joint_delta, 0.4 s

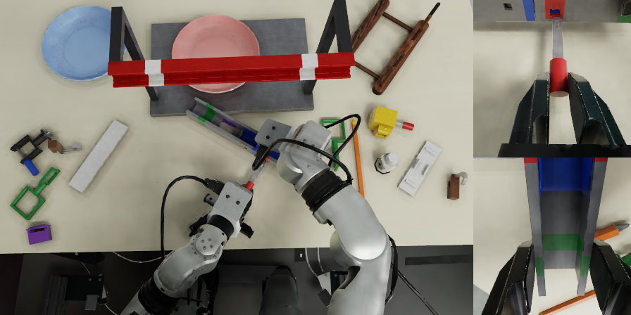R joints -84 -33 70 35 7 68 71, 349 -137 50, 3 1 -100, 86 -51 2, 38. L joints -21 5 -31 -24 -21 60 20, 301 -36 36, 74 -43 -52, -50 -86 1, 13. Camera 136 -21 830, 28 1 -96, 2 -100 0

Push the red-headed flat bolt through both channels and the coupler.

R502505498501502502500462 L519513500462500509505487
